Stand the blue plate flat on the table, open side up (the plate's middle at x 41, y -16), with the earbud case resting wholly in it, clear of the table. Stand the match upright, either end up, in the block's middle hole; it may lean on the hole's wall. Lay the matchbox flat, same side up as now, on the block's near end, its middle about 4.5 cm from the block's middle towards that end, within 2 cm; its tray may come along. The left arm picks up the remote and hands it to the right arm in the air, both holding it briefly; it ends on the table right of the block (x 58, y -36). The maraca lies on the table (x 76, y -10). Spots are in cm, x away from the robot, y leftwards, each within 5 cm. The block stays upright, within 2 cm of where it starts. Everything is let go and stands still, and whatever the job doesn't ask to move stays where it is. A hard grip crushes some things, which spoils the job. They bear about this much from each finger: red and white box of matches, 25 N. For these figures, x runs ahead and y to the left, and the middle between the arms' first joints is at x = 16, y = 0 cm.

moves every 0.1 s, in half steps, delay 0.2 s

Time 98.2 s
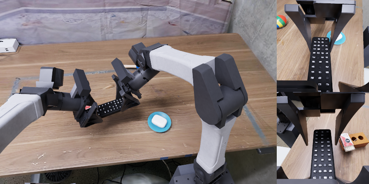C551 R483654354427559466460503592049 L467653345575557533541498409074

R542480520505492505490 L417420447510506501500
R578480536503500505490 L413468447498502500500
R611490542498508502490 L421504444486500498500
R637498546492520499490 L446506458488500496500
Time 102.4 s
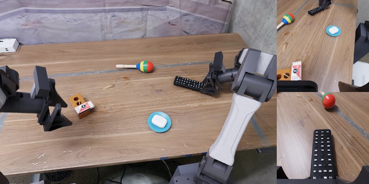C551 R575677397423558527535503593049 L445641335575557533542498409074

R500498500500500498525
R500500500500500498506
hold
hold
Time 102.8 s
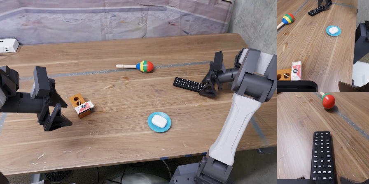C551 R575677397423557527536504593075 L445641335575557533542498409074

hold
R512466500
R523434497501502496500
R535404495501508494500
R542386488501514492500
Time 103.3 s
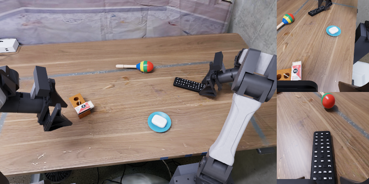C551 R575677397423557527536504593074 L445641335575557533542498409074

R535396479497516493500
R526412475493516495500
R519434481493512495500
R516448484493508495500
